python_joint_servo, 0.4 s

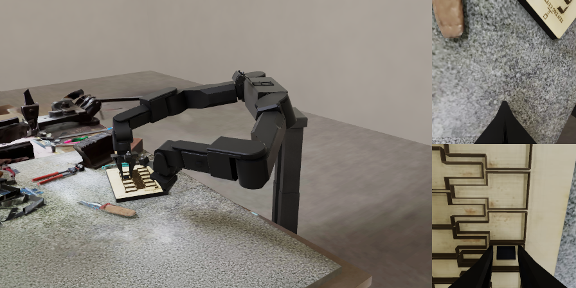R joints -79 7 92 -40 -60 68 52, 661 -21 33, -4 18 -98, 97 23 0, 29. L joints 69 -65 -77 106 93 1 -72, 506 271 98, 5 -32 -95, -59 -77 23, 0. Torso joints 20. Base. Camera 504 1672 775, -11 -93 -34, -99 12 0
right.servo_j([-1.386, 0.120, 1.599, -0.698, -1.043, 1.179, 0.908])
right.gripper.move(0.029)
left.servo_j([1.202, -1.136, -1.350, 1.846, 1.628, 0.025, -1.258])
left.gripper.move(0.000)
torso.move(0.020)
base.move(0.000, 0.000, 0.000)

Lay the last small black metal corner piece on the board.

right.servo_j([-1.399, 0.199, 1.601, -0.831, -1.263, 1.025, 1.100])
